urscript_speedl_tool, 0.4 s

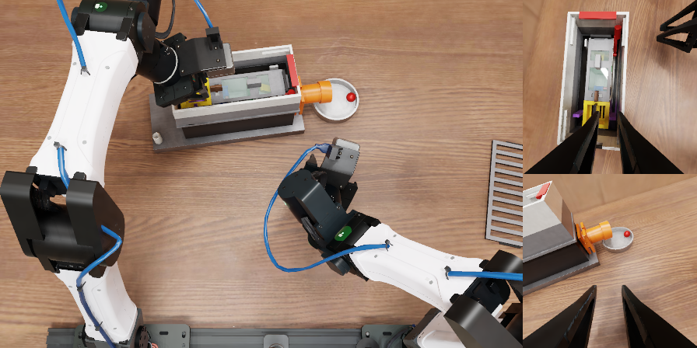R 118 814 288, 6 58 81, 97 17 -20, 34. L -94 711 384, 44 89 12, 19 4 -98, 25. Camera 895, 1 95 31, 100 -1 0

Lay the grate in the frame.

speedl(in_tool([0.032, 0.109, 0.007, -0.35, -0.02, 0.26]), a=5) # right
rq_move(160) # right
speedl(in_tool([-0.056, -0.072, -0.078, 0.13, 0.35, 0.09]), a=5) # left
rq_move(186) # left
